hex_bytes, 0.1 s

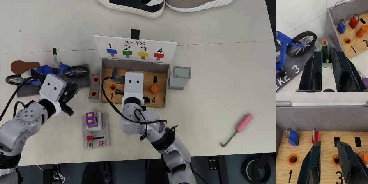R -12 737 237, 3 58 82, 100 2 -5, 22. L -187 689 207, 44 57 70, 85 0 -53, 12. Camera 835, 0 96 27, 100 0 0

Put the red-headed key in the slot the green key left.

7F97EB8177D47FB813BD6800800800800800800FFF
